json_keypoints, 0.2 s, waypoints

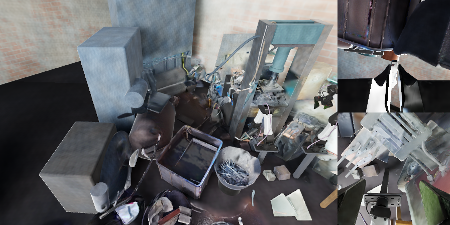R 278 -280 758, 48 -1 -88, 0 -100 1, 87. L 166 405 387, -27 71 -65, -82 -53 -23, 10. Camera -1257 1092 1836, 78 5 -62, 6 -100 0
{"right": {"points": [220.0, -278.7, 862.6, 277.9, -226.3, 757.0, 278.2, -333.2, 758.2]}, "left": {"points": [198.4, 320.1, 465.2, 153.2, 397.3, 383.8, 177.8, 413.2, 390.8]}}

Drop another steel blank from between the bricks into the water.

{"right": {"points": [219.8, -278.6, 862.7, 277.8, -226.2, 757.1, 278.0, -333.2, 758.3]}, "left": {"points": [212.6, 412.9, 516.8, 157.6, 481.6, 434.7, 171.7, 495.2, 439.0]}}
